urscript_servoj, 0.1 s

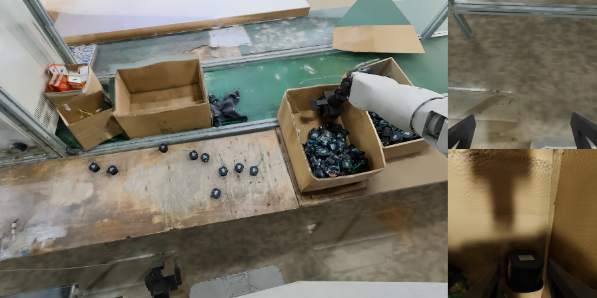R joints -60 -43 92 36 -4 9 43, 717 -515 66, 27 6 -96, 96 0 27, 42. L joints -28 5 3 -68 4 -4 4, 261 288 -215, 69 0 -72, 1 -100 0, 89. Torso joints -155. Base. Head -12 58. Camera 167 47 837, 50 -10 -86, -21 -98 -1
servoj([-1.0534, -0.7549, 1.6089, 0.6297, -0.0679, 0.1618, 0.7544]) # right
rq_move(136) # right
servoj([-0.4886, 0.0813, 0.0511, -1.1850, 0.0676, -0.0657, 0.0746]) # left
rq_move(3) # left
set_torso([-0.155])
set_base([0.000, 0.000, 0.0000])
set_head([-0.2108, 1.0167])

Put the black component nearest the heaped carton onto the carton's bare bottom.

servoj([-1.0388, -0.7549, 1.5588, 0.6297, -0.0344, 0.1618, 0.7551]) # right
rq_move(112) # right
set_base([0.000, 0.000, -0.0003])
